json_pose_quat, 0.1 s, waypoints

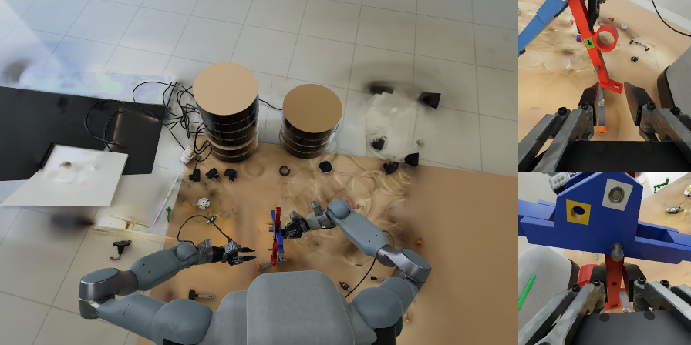R 316 -29 212, -26 90 -36, 82 0 -58, 18. L 251 73 203, 2 -91 -42, -93 -17 32, 30. Camera 66 52 1517, 40 -2 -92, -5 -100 0
{"right": {"position": [0.316, -0.029, 0.212], "rotation": [0.538, -0.685, -0.460, -0.174], "gripper": 0.018}, "left": {"position": [0.251, 0.073, 0.203], "rotation": [0.440, 0.696, -0.474, 0.313], "gripper": 0.030}}

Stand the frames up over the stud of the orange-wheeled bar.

{"right": {"position": [0.322, -0.030, 0.177], "rotation": [0.536, -0.686, -0.463, -0.166], "gripper": 0.000}, "left": {"position": [0.242, 0.070, 0.176], "rotation": [0.385, 0.717, -0.500, 0.295], "gripper": 0.031}}
